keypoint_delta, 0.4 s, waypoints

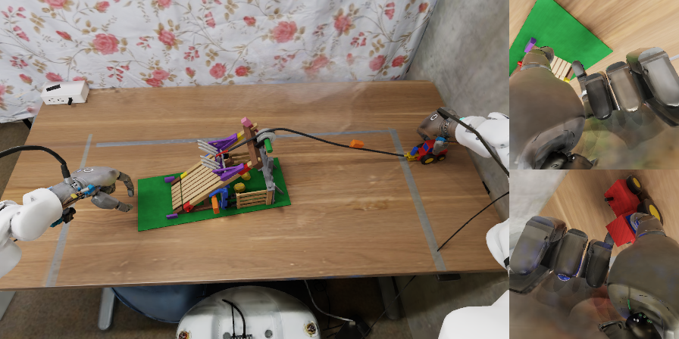R 551 830 657, 48 87 10, 19 2 -98, 25, tips -44 -147 239, -42 -182 240, -19 -148 138, 2 -149 134, 22 -157 126. L -331 792 441, 21 98 -5, -19 9 98, 29, tips -72 149 226, -71 187 226, -35 155 127, -17 158 124, 2 165 116. Camera 896, 0 83 56, 100 0 0

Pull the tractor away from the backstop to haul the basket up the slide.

R500501500507498476497498526t500500500i500500500m500500500r500500500l500500500 L501499500496501505498501496t500500500i500499500
